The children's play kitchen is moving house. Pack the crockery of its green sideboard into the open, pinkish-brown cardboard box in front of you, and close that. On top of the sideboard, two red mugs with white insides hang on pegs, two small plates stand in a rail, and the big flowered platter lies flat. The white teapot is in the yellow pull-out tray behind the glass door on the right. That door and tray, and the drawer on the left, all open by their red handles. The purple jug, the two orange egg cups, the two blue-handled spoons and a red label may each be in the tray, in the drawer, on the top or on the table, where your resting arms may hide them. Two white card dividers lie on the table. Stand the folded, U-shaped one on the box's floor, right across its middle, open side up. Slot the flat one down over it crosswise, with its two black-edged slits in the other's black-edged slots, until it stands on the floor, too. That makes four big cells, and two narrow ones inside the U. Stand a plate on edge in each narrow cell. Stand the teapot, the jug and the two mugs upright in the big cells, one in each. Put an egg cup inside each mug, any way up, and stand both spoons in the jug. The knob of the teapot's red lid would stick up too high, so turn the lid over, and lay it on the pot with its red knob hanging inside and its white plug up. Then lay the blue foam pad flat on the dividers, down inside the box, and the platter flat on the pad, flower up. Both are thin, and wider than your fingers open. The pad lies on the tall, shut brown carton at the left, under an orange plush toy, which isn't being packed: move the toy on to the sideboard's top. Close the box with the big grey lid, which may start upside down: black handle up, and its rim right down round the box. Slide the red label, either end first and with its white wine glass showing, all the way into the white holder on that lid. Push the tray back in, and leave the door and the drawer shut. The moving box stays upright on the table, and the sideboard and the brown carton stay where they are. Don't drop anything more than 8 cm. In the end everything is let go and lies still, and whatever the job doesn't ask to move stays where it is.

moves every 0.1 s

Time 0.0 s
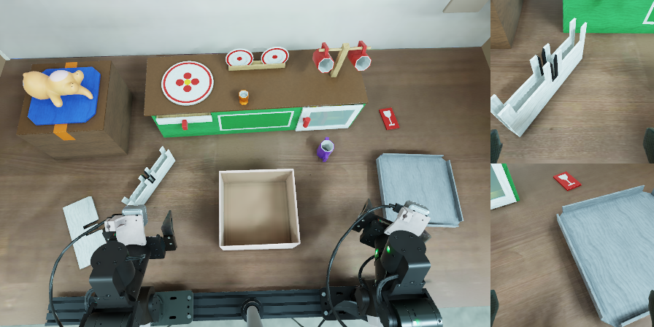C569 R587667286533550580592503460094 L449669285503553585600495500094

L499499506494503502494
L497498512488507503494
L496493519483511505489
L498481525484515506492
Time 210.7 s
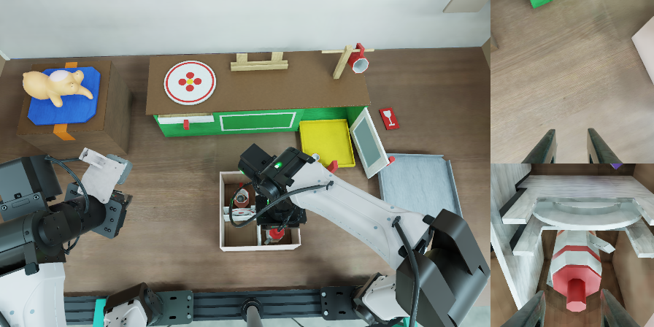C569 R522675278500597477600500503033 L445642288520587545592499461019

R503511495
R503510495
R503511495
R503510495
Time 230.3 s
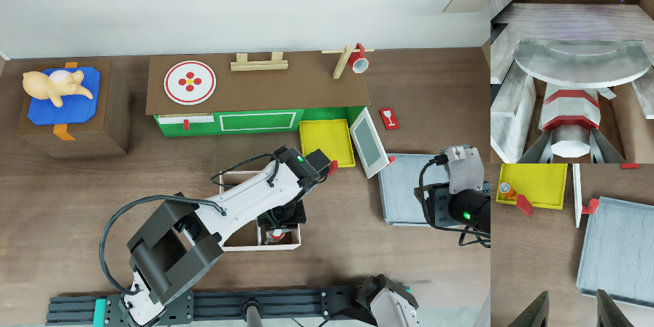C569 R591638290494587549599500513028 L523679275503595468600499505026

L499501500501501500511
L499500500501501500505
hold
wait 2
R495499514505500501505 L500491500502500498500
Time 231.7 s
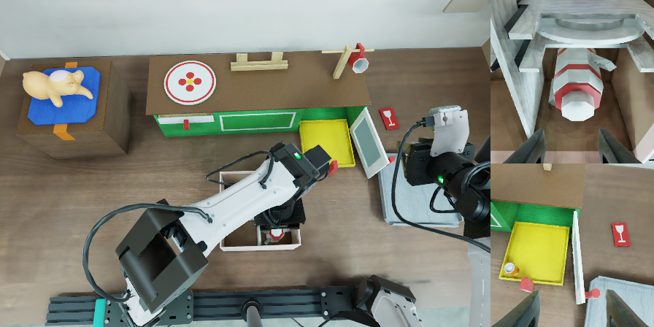C569 R584630314494566575599496512040 L521671275503595469600499505034

R487511533505506504500 L484451508505500494500
R493517520500506504500 L492459509506500493500
R494519519500507504505 L486465509508502493500
R492515526504507503505 L476469508509504494500
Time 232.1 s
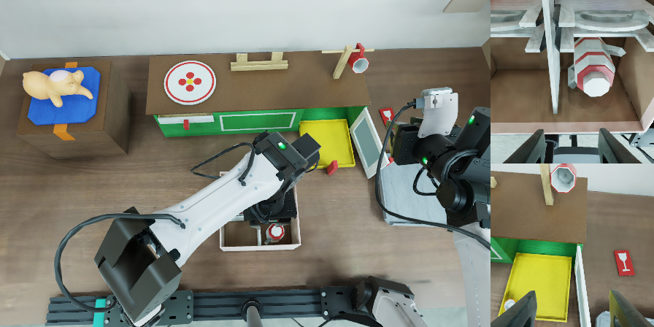C569 R581628325494557582599497510045 L515663277506596471600495505034

R489514533506506503500 L463469507510504496500
R493520520501506503500 L471475504508504497500
R494521520499506503505 L471480504510506498500
R493517527502506502505 L467483504513507498500
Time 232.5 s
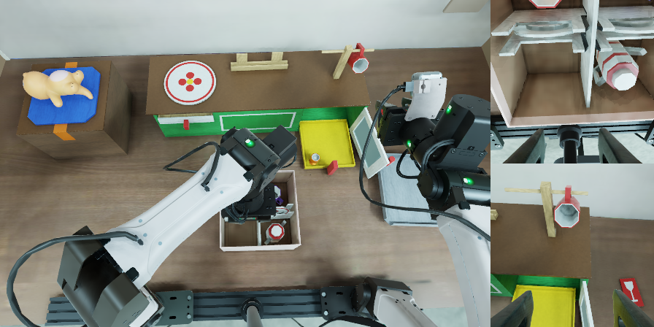C569 R577627335494548588600499507049 L505658278506597478600494501034

R490516535503505502500 L461481506516508497500
R494519522500505502500 L473481506514507497500
R496519523497505501500 L472482507514508497500
R496514529498504500500 L467485507515508498500
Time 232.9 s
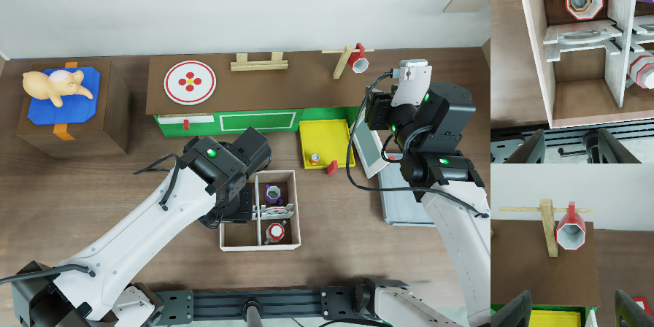C569 R575631345495545589600500505050 L494656280507599489600492494034

R493514538498503500500 L458483508517508498500
R495509526499503500500 L471483506514507498500
R497507519499503500500 L471484506513508499500
R499507516500503500500 L467486506514509499500
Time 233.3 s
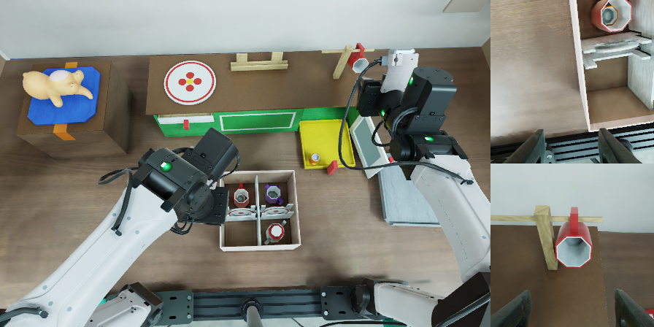C569 R573634354496545589600500505050 L483653281509600501599492489034

R499509520 L459484507516509499500
R499511513 L471484505513508499500
R498508507 L472485504513510499500
R498503503 L468487505514510499500
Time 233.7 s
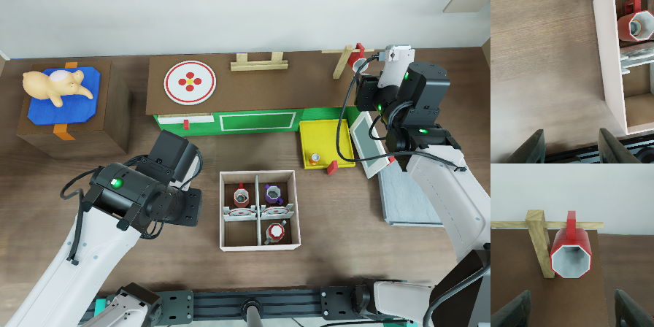C569 R574636357496546589600501504050 L471651284510599513598492483034

R498501503 L460484504516511498500
R498502503 L475484502513511498500
R498502503 L477485502513513498500
R499502502 L477487503513513497500
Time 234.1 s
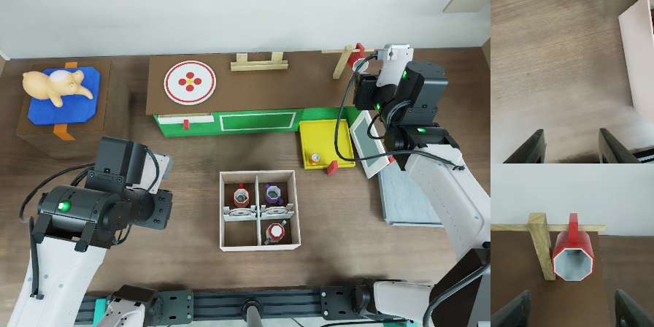C569 R573636358497546589600500504050 L458648285511596525597495478034

R500502501 L475485503514512497500
L484485502513513498500
L490486502512513498500
L492488502511512498500
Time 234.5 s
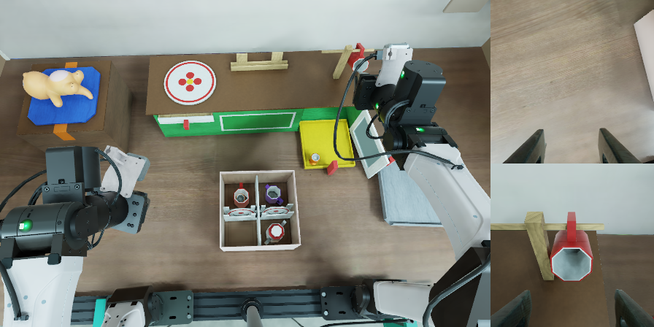C569 R573636358498546589600500502050 L450646286513593534596497472034

L494487502511511497500
L497487502510510497500
L499487502509509497500
L500488502509508498500
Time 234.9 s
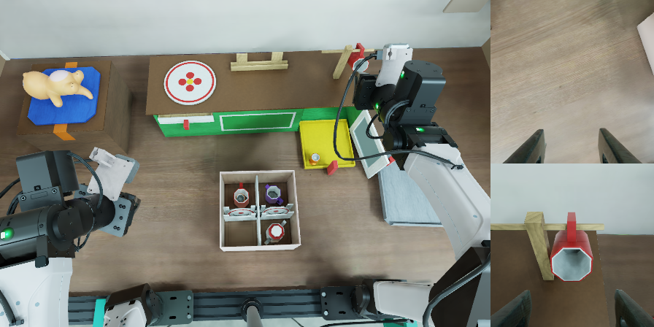C569 R573636358498546589600500502050 L446645287516591538594498467034

L500488503509507498500
L499488503509506498500
L500488502508505498500
L503489502507505498500
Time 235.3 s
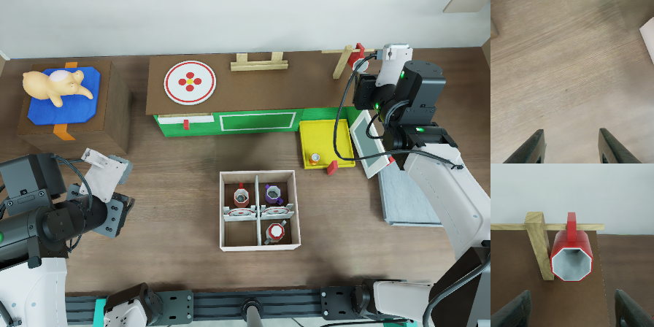C569 R573636358498546589600500502050 L443645287517590541593499465034

L505489501506504498500
L506490501505503498500
L506490501505502498500
L506490501505502498500
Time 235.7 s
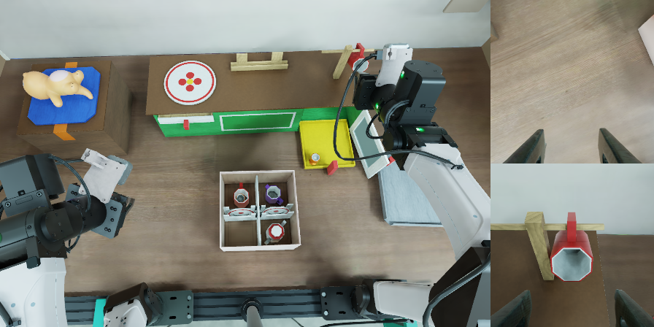C569 R573636358498546589600500502050 L443644287518589542593499462034

L506490501505502498500
L505492501504502498500
L503494501
L501495501
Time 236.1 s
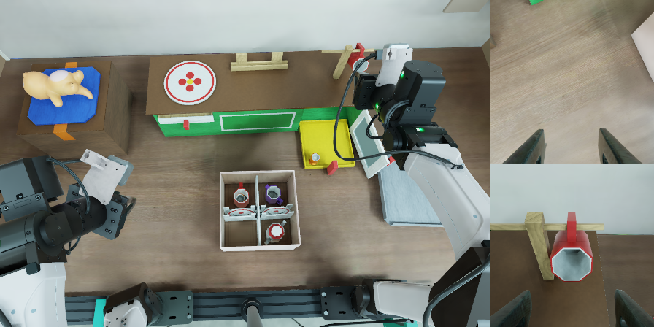C569 R573636358498546589600500502050 L445643287520587544592498461034

L500496501
L499496501
L499497501
L499497501
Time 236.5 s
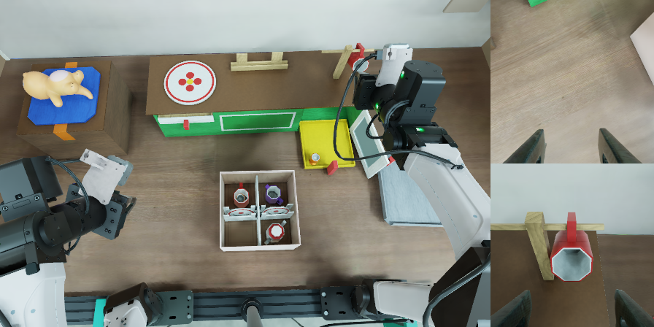C569 R573636358498546589600500502050 L445643287521587545592498461034

L499497501
L499498500
hold
hold
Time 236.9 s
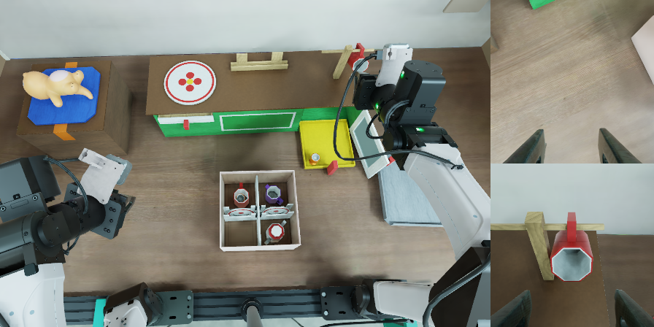C569 R573636358498546589600500502050 L445642288520587545592499461034

hold
R502506511
R503510519502499500500
R504514522
R504512514
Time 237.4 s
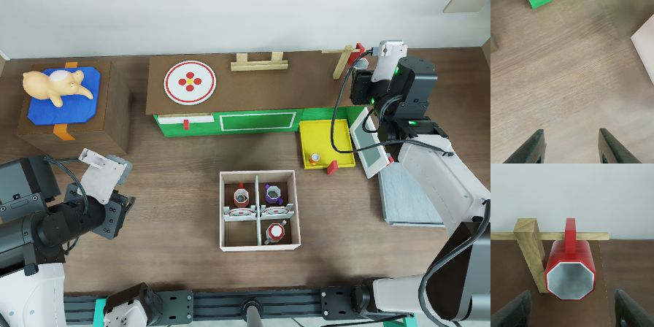C569 R573640364497545589600500503050 L445642288521587545592499461034

R501506512501498500500
R500502512
R499503511
R499505509
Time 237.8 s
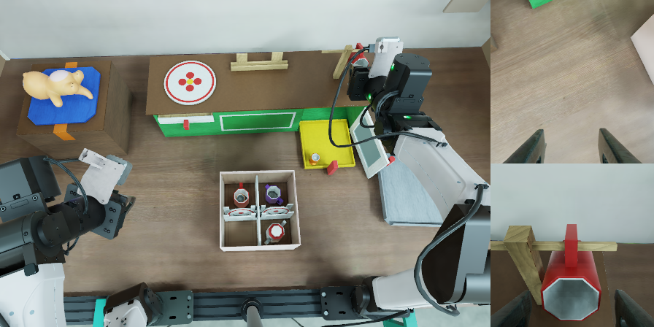C569 R573641368497544590600501503050 L445642288521587545592499461034

R500504508
R500503508
R499503508
R499503508
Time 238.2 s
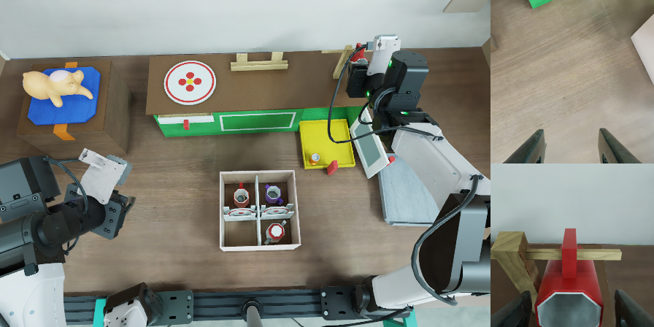C569 R573643370497544590600501504050 L445642288521587545592499461034

R499502505
R499501503
hold
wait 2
R500500500501499499495
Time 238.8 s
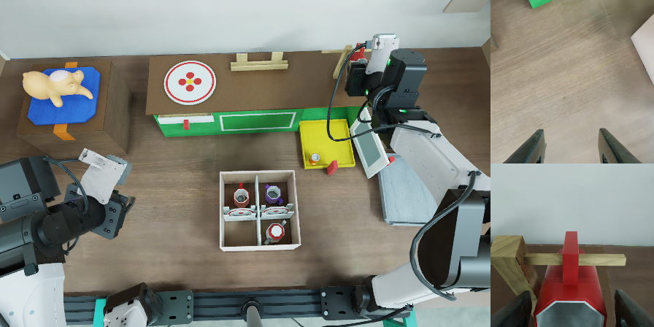C569 R573643371496543590600501504049 L445642288521587545592499461034

R500500500500499499495
R500501499500499499490
R500502499499499500490
R500502499499499500490
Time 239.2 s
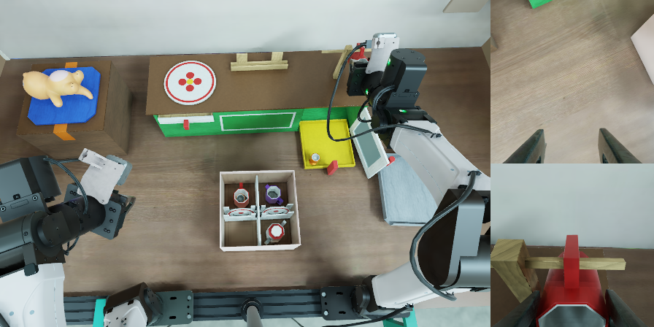C569 R573643372496543590600500504038 L445642288521587545592499461034

R500502499499500500490
R500502499500500500495
R500502499500500500495
R500502499499500500495
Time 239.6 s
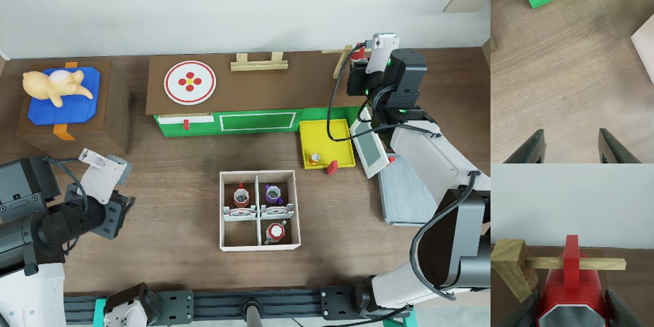C569 R573643372496543590600500504038 L445642288521587545592499461034

R500502499499500500505
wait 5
R507495497500500500500
R515489494501501501500
R523493495500500501500
R533497497
